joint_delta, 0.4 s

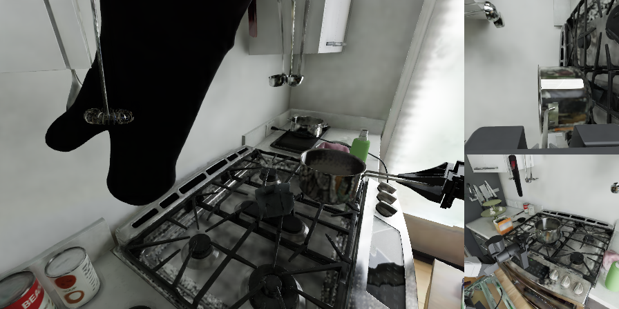R joints -7 71 30 38 6 90, 406 -24 232, 97 -23 -5, -5 1 -100, 10. Camera 504 547 508, 51 -74 -43, -83 -56 -2

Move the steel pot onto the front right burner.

R372547509539360482490
